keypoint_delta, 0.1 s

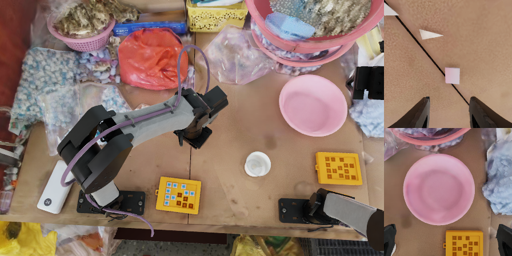R 409 543 288, 2 89 46, 100 0 -4, 90. L -5 792 233, -1 100 -1, 79 0 -61, 33. Camera 842, 0 95 32, 100 0 0

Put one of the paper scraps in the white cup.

R500500500500500500500500500 L502498498504500501497500507
